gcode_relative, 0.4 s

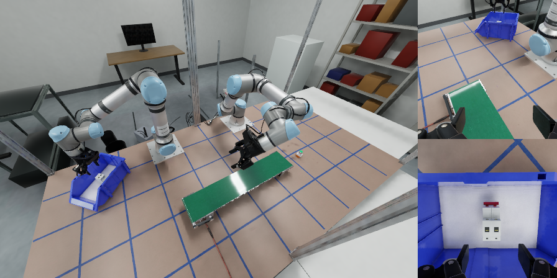R 125 -820 177, -4 -3 -100, 72 -69 0, 66. L 574 -141 359, -35 -66 -67, -88 47 0, 87. Camera 923 -451 953, -63 34 -70, 48 88 0

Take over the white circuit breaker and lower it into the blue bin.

T1 G91 G1 X0.3 Y0.1 Z-1.1 A0.0 B0.0 C0.0 S66.0
T2 G91 G1 X0.0 Y0.0 Z0.0 A0.0 B0.0 C0.0 S87.3
